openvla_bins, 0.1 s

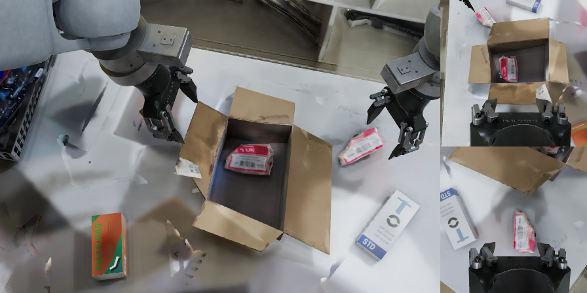R 285 -12 1012, -14 49 86, -40 -83 40, 74. L -49 -41 888, 32 39 86, -28 91 -31, 70. Camera 990, 0 -39 -92

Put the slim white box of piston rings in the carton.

129 138 123 130 126 118 193 135 131 127 130 127 128 174
